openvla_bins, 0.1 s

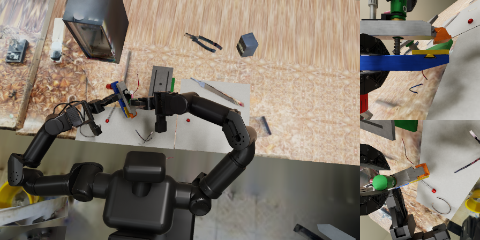R -210 -88 1327, -67 -9 74, -74 15 -65, 39. L -302 -125 1400, 71 -45 54, -64 -8 77, 26. Camera 1445, 0 -28 -96

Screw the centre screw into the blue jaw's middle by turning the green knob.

128 127 128 156 131 97 99 128 128 128 128 128 128 0
